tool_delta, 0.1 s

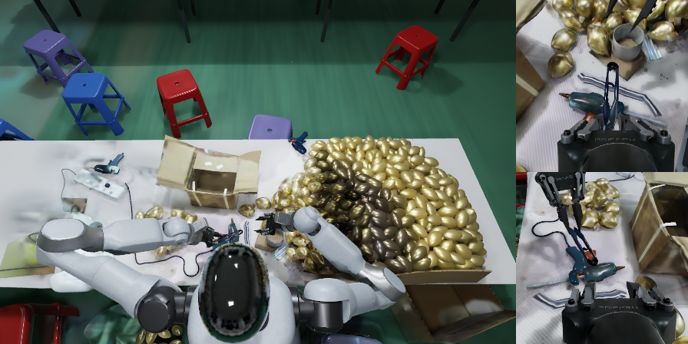R -16 1224 469, -66 72 22, 15 -16 98, 47. L -173 1258 420, 45 87 21, 41 0 -91, 22. Camera 1413, -1 85 52, 100 1 0

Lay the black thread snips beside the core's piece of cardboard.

R521492517515495488499 L500502501500500500485
